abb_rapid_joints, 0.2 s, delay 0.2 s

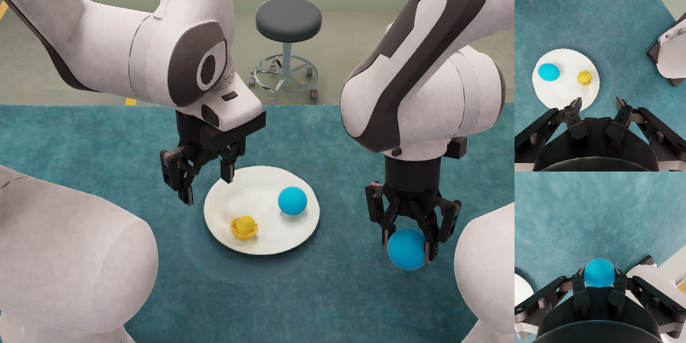R joints 11 -9 8 -170 4 137 8, 202 -177 67, -39 -10 -92, -55 -77 32, 52. L joints -18 -18 -7 -169 -7 143 73, 271 129 113, -12 1 -99, -69 71 10, 69. Camera -253 34 705, 68 2 -73, 4 -100 0
T_ROB_R: MoveAbsJ [11.4,-9.3,7.9,-169.9,4.4,136.8,8.4], vmax, fine, tool0;
T_ROB_R: g_MoveTo 52.4;
T_ROB_L: MoveAbsJ [-17.8,-18.3,-6.5,-168.7,-6.9,143.5,72.6], vmax, fine, tool0;
T_ROB_L: g_MoveTo 68.8;

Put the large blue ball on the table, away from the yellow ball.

T_ROB_R: MoveAbsJ [9.9,-4.0,6.9,-169.9,1.0,140.0,6.5], vmax, fine, tool0;
T_ROB_R: g_MoveTo 12.4;
T_ROB_L: MoveAbsJ [-19.7,-14.8,-11.0,-166.8,-6.6,145.8,66.4], vmax, fine, tool0;
T_ROB_L: g_MoveTo 68.6;
